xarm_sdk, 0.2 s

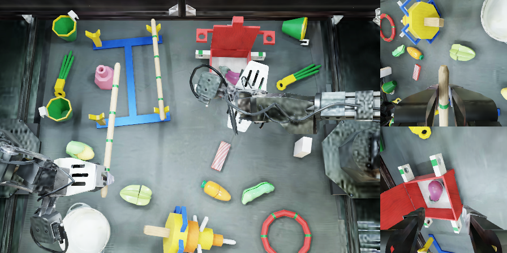R 146 -149 122, 48 2 -88, -84 31 -45, 49. L -76 147 206, -3 -48 -88, 5 88 -48, 9. Camera -151 -21 908, 26 0 -97, 0 -100 0
right.set_servo_cartesian([146.5, -149.3, 121.7, -152.6, 9.7, -105.3])
right.set_gripper_position(685)
left.set_servo_cartesian([-76.2, 146.7, 205.8, -151.5, -0.1, 176.9])
left.set_gripper_position(127)

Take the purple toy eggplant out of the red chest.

right.set_servo_cartesian([154.1, -147.6, 119.9, -153.4, 3.7, -97.0])
right.set_gripper_position(674)
left.set_servo_cartesian([-76.4, 146.4, 206.1, -151.4, -0.2, 176.9])
left.set_gripper_position(0)
